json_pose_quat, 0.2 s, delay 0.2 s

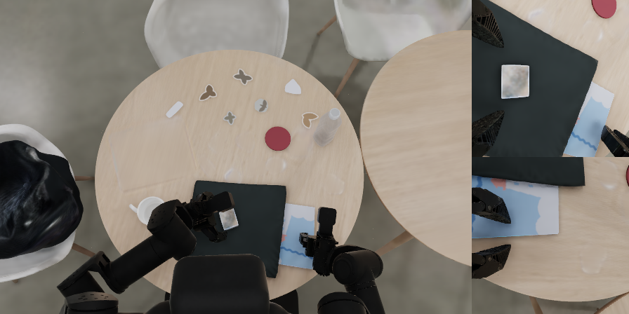R 268 -278 34, 34 -5 -94, -14 -99 0, 37. L 324 17 67, 13 -41 -90, -95 -31 0, 95. Camera 75 -38 1427, 32 1 -95, 1 -100 -1
{"right": {"position": [0.268, -0.278, 0.034], "rotation": [0.012, 0.982, -0.068, 0.175], "gripper": 0.037}, "left": {"position": [0.324, 0.017, 0.067], "rotation": [0.129, 0.789, -0.574, 0.177], "gripper": 0.095}}

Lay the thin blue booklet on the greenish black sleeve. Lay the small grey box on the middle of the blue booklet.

{"right": {"gripper": 0.036}, "left": {"position": [0.325, 0.013, 0.058], "rotation": [0.130, 0.789, -0.575, 0.176]}}
